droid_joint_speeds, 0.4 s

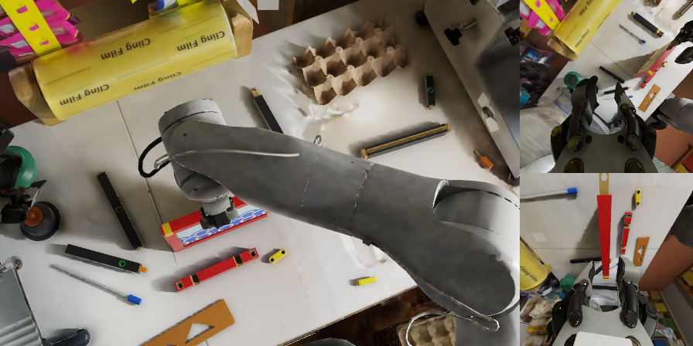R joints 55 -90 -43 -72 -135 41 -72, 433 -18 195, 0 1 -100, -100 0 0, 39. L joints 111 50 -122 -81 -42 -33 -46, 531 210 317, 42 -49 -76, -77 -64 0, 28. Camera 200 2 1063, 28 -12 -95, -39 -92 0

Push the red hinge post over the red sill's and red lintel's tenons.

[0.35, 0.31, -0.03, -0.77, -0.07, -0.25, 0.39, 0.67, 0.00, 0.00, 0.00, 0.00, 0.00, 0.00, 0.00, 0.77]
